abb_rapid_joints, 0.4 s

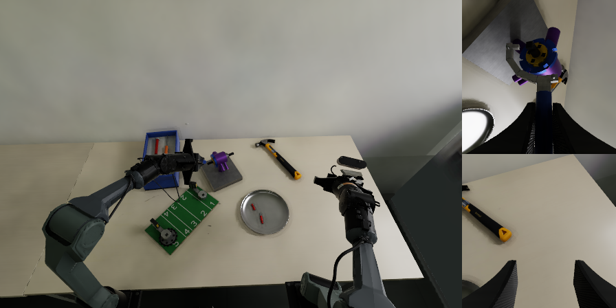R joints -20 60 -45 0 31 0, 288 -420 265, 71 -28 -65, -37 -93 -1, 47. L joints -28 104 -76 -21 22 -87, 429 42 216, 57 -46 -68, 74 -7 67, 13. Camera -111 -55 895, 64 -2 -77, -4 -100 0
T_ROB_R: MoveAbsJ [-20.2,60.4,-44.8,-0.4,30.5,0.5], vmax, fine, tool0;
T_ROB_R: g_MoveTo 46.8;
T_ROB_L: MoveAbsJ [-27.7,104.0,-75.8,-21.2,21.5,-87.0], vmax, fine, tool0;
T_ROB_L: g_MoveTo 12.7;

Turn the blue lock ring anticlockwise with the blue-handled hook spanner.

T_ROB_R: g_MoveTo 46.5;
T_ROB_L: MoveAbsJ [-24.6,102.8,-73.4,-2.6,21.7,-82.6], vmax, fine, tool0;
T_ROB_L: g_MoveTo 0.0;
